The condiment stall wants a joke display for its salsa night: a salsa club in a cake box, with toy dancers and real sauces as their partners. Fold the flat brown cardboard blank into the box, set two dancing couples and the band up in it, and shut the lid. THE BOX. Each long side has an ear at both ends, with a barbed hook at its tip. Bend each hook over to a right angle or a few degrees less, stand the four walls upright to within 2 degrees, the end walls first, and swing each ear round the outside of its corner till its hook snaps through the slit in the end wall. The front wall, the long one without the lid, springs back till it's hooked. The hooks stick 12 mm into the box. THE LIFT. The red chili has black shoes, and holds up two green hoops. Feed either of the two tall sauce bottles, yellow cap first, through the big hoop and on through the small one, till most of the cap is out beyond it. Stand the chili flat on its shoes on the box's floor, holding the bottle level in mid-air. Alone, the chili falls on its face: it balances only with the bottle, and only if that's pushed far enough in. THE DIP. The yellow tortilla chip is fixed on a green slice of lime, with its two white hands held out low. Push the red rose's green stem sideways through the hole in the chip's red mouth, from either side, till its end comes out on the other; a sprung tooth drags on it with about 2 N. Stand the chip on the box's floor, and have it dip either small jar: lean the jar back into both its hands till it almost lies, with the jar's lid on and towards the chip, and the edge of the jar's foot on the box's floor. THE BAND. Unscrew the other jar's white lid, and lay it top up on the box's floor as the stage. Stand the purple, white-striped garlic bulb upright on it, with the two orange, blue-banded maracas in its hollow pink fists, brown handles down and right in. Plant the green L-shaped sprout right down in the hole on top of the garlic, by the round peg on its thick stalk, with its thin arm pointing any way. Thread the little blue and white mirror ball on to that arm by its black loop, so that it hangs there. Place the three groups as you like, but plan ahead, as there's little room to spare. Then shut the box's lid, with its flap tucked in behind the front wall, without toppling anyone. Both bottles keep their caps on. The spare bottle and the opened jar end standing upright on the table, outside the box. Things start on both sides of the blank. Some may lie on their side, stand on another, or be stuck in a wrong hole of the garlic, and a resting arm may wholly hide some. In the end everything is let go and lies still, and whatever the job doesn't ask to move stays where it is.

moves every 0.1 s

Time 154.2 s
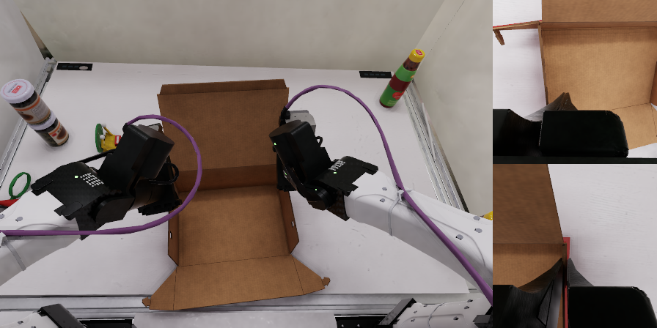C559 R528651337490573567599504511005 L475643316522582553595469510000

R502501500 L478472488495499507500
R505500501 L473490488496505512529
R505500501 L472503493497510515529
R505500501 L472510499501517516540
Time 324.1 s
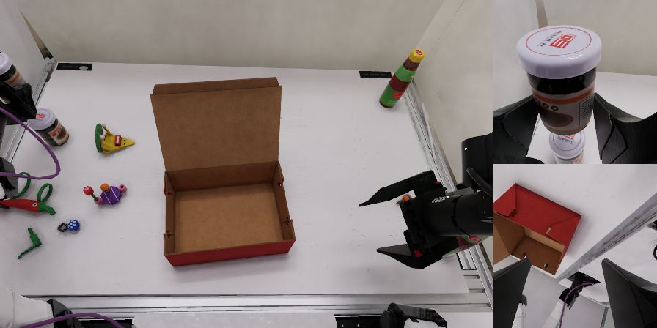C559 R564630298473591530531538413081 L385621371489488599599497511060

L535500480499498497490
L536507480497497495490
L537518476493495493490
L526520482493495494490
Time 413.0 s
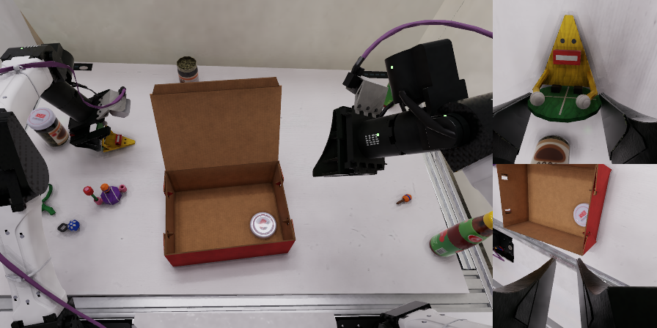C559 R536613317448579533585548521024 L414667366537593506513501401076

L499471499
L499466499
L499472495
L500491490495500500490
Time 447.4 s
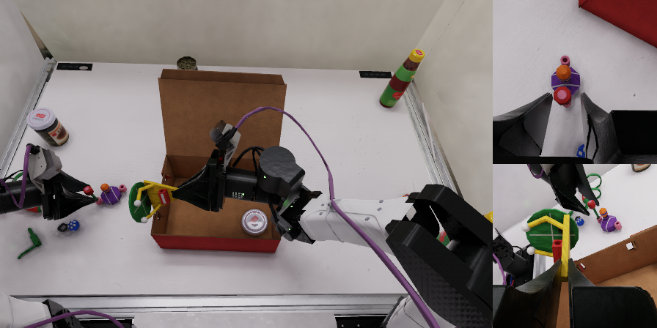C559 R470629314401501514512552585007 L423658323579543544551495414035

L501492504505499500500
L501492504505499500500
L501492504505499500500
L501492504504500500500
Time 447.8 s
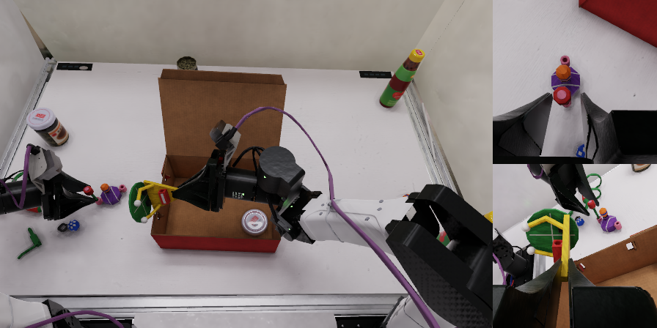C559 R470629314401501514512552585007 L423658322578543545551495414035

L501492504504500500500
L501492504504500500500
L501492504504500499500
L501492504504500500500
L501491504504500500500
L501492504504499499500
L501492504504500499500
L501492504504500500500
L501492504504500500500
L501491504504499499500
L501492504504500499500
L501492504504500500500
L501492504504500500500
L501492504504499499500
L501492504504500499500
L501492504504500500500
L501492504504500500500
L501492504504499499500
L501492504504500499500
L501492504504500499500
L501492504504500500500
L501491504504499499500
L501492504504499499500
L501492504504500500500
L501492504504500500500
L501492504504500499500
L501492504504500500500
L501492504504500500500
L501492504504499499500
L501492504504500499500
L501492504504500500500
L501492504504500500500
L501492504504499499500
L501492504504500499500
L501492504504500500500
L501492504504500500500
L501492504504499499500
L501492504504500499500
L501492504504500500500
L501492504504500500500
L501492504504499499500
L501492504504500499500
L501492504504500500500
L501492504504500500500
L501492504504499499500
L501492504504500499500
L501492504504500499500
L501492504504500500500
L501491504504499499465
L501492504504500499465
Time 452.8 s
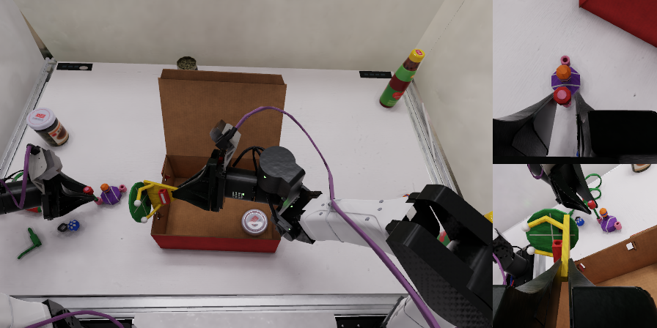C559 R470629314401501514512552585007 L423658322578543545551495414020

L501492504504500499478
L501492504504500500485
L501492504504499499485
L501492504504500499485
L501492504504500500490
L501492504504500500490
L501492504504499499490
L501492504504500499490
L501492504504500500490
L501492504504500500490
L501492504504499499490
L501492504504500499490
L501492504504500500490
L501491504504500500490
L501492504504499499490
L501492504504500499490
L501492504504500500490
L501492504504500500490
L501492504504499499490
L501492504504500499490
L501492504504500500490
L501492504504500500490
L501492504504499499490
L501492504504500500490
L501492504504500499490
L501492504504500500490
L501492504504500500490
L501492504504499499490
L501492504504500499490
L501487504504500499490
L501483504504500500490
L501479504504499499490
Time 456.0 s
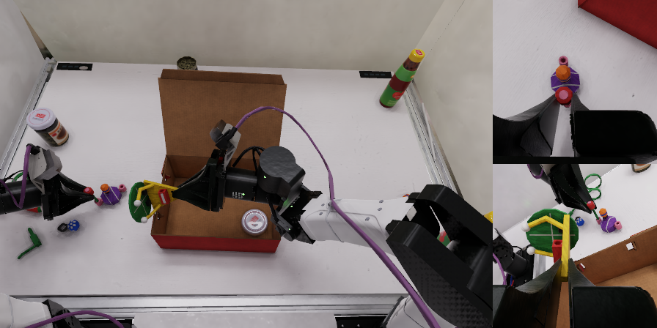C559 R470629314401501514512552585007 L423658322579543544551494414016

L500475505505499500490
L500467505505500500490
L500462505504500500490
L501462504504500499490
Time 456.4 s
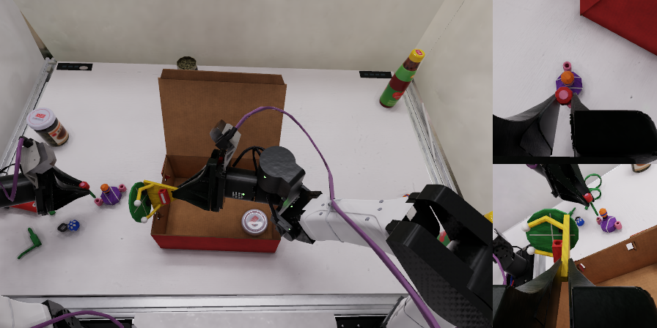C559 R470629314401501514512552585007 L422652323578543545551496414016

L502465502503500499490
L503475500503500499490
L503481501503500499490
L502486501504499499490
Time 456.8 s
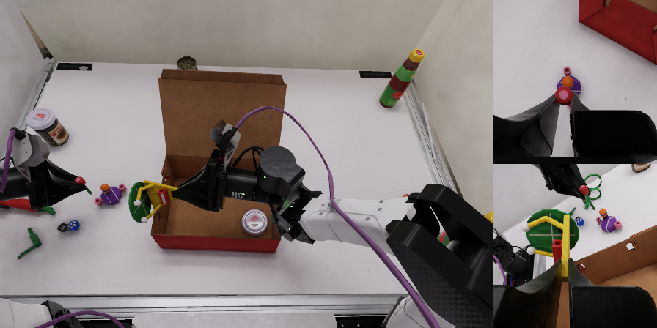C559 R470629314401501514512552585007 L423647323579543545551495414016

L501488502504499499490
L501488503505500500490
L501488503504500500490
L501488503504500500490
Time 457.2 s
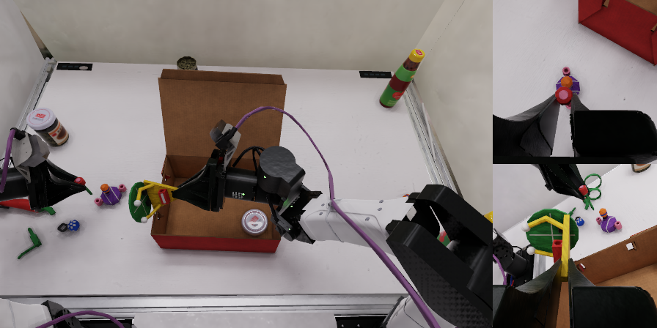C559 R470629314401501514512552585007 L423647323579543544551495414016

L501489503505500500490
L500489504505499500490
L500489504505499500490
L500489504505500500490
L500489504505500500490
L500489504505500500490
L500489505505500500490
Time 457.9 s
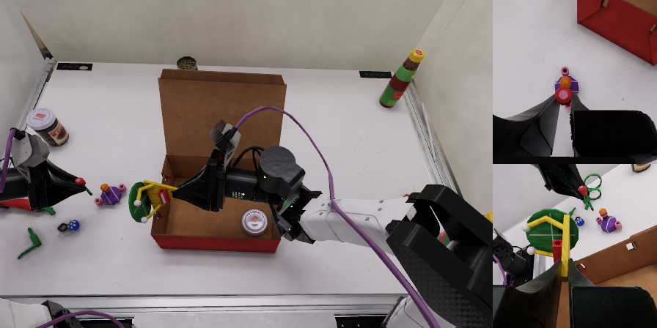C559 R470629314401501514512552585007 L423647322579543544551494414016

L500489505505499500490
L500489505505499500490
L500489505505500500490
L500489505506500500490
L500489505506500500490
L500489505505499500490
L500489505505499500490
L500489505505499500490
L500489505506500500490
L500489505506500500490
L500490505505500500490
L500490505505500500490
L500490505505500500490
L503476505504500499490
L506461506503500498490
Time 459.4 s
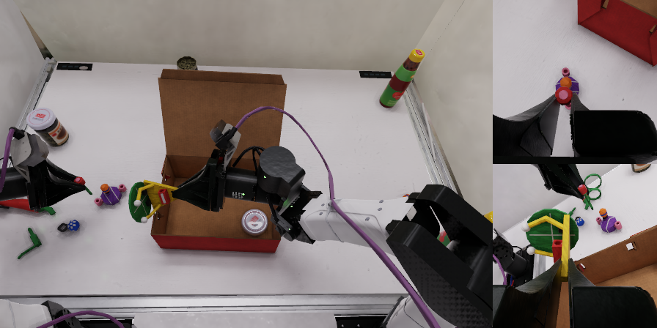C559 R470629314401501514512552585007 L423645323579543544551495414016

L520445509500502495490
L534436510496503490490
L547436509491504486490
L551439509488504483490
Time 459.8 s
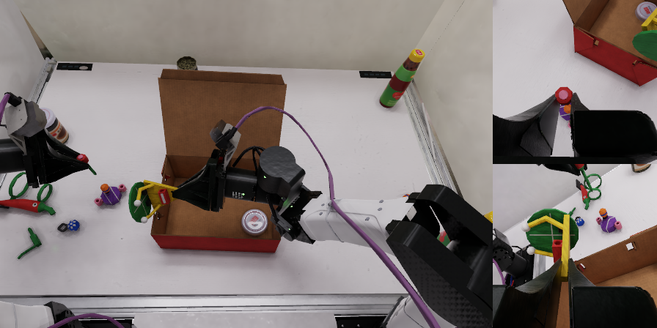C559 R470629314401501514512552585007 L432629327583540539546493411016

L554444509484505481490
L556447509482506480490
L554459506481507481490
L551473503479508482490
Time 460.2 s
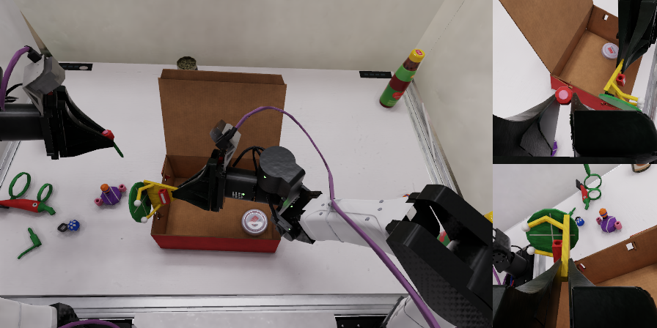C559 R470629314401501514512552585007 L449614329591532527536475410016

L537485502481506486490
L534492496482508489490
L530494492485509491490
L527496490487509492490
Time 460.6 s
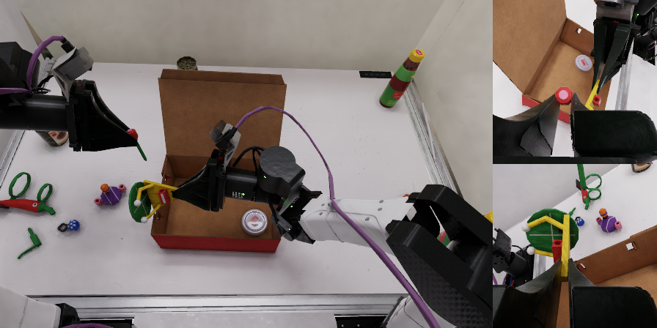C559 R470629314401501514512552585007 L459612328595528513525457413016

L522499486488508493490
L515501485491506494490
L512501486494505495490
L510501488496505496490
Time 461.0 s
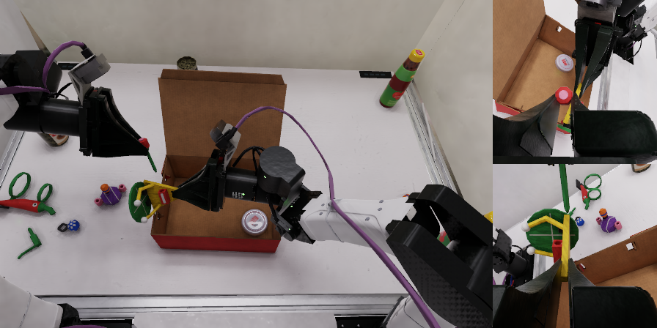C559 R470629314401501514512552585007 L464613323596526505518448416016

L509503489496504496490
L507503493497503496490
L505505495498502497490
L505506496499502497490
